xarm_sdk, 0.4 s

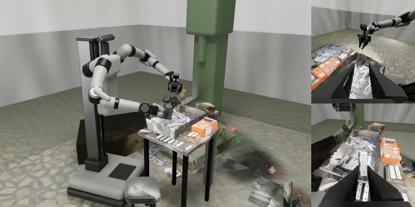R 481 -77 158, 10 89 -44, 99 -11 -2, 22. L 443 123 241, 15 -96 -23, -98 -17 8, 37. Camera 985 -1639 832, -34 88 -34, 93 36 0
right.set_servo_cartesian([480.7, -77.4, 158.2, -178.0, -63.8, 81.7])
right.set_gripper_position(207)
left.set_servo_cartesian([442.6, 122.8, 241.0, 161.2, -75.7, -62.0])
left.set_gripper_position(353)

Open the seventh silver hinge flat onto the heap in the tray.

right.set_servo_cartesian([449.3, -20.2, 174.0, -186.8, -78.8, 94.3])
right.set_gripper_position(142)
left.set_servo_cartesian([446.3, 76.5, 220.3, 158.7, -75.0, -59.8])
left.set_gripper_position(352)
